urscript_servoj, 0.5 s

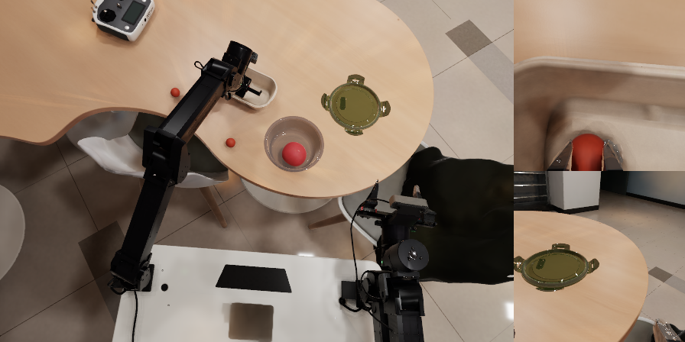R joints 2 2 1 -2 9 -2, 246 -323 153, 99 -11 -11, -11 -99 3, 88. L joints -23 149 136 -47 -9 3, 586 103 24, 48 -2 -88, -34 -93 -17, 19. Camera 23 9 915, 30 1 -95, 7 -100 2
servoj([0.0395, 0.0348, 0.0142, -0.0400, 0.1569, -0.0325]) # right
rq_move(0) # right
servoj([-0.4003, 2.6008, 2.3792, -0.8254, -0.1561, 0.0545]) # left
rq_move(200) # left

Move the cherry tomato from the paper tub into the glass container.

servoj([-0.4202, 2.4342, 2.2444, -0.8675, -0.1631, 0.0493]) # left
rq_move(210) # left
